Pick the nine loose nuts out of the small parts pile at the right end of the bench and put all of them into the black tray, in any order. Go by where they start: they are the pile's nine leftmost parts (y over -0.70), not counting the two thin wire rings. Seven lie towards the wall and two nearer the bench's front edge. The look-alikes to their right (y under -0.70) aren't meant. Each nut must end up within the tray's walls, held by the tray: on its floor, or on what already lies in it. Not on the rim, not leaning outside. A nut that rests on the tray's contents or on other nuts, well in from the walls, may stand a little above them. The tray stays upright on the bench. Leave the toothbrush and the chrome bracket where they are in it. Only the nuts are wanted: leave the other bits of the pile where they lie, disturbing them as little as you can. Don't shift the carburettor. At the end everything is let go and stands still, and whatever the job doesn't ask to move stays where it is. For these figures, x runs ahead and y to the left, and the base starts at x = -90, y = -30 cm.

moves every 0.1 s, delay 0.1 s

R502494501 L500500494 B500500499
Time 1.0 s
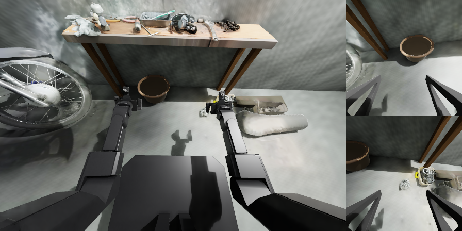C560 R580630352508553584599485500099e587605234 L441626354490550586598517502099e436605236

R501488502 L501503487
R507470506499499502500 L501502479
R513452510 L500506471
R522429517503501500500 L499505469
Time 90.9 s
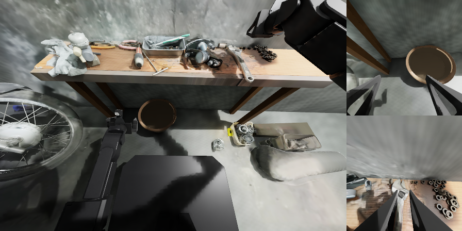C560 R584542379498557582600499503025e626524277 L434625317490551586598517501099e428601199

R560507509499504501500e510505484
R551513512499505501500e504508493
R533523516499504501500
R520526517
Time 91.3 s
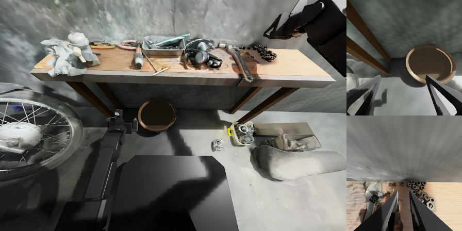C560 R607545383501556583600500499025e631525271 L434625317490551586598517501099e428601199

R506522514
R499518510
R498508506
R500504503
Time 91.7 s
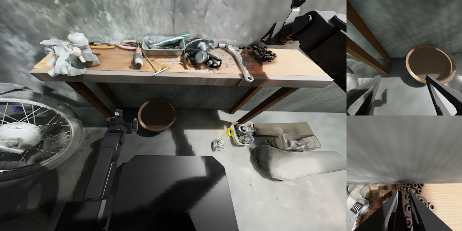C560 R611552387502557582600500498025e629527273 L434625317490551586598517501099e428601199

R499502501
R498501501
R498501501
R498501501
R498501501
R498500501
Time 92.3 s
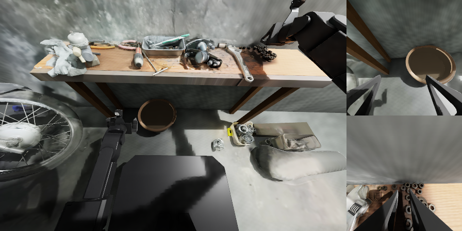C560 R611552388502557582600500497025e629527273 L434625317490551586598517501099e428601199

hold
hold
hold
hold
R500502502501500500476
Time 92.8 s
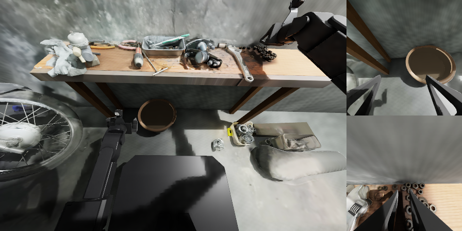C560 R611553388502557582600500498025e628527274 L434625317490551586598517501099e428601199

R500506504501500500476
R500512506500500500489
R501516507
R502519507
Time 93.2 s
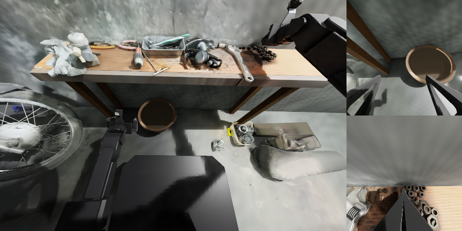C560 R610553390501556583600500498000e628528275 L434625317490551586598517501099e428601199

R503519507
R503516506
R502513504
R502508501
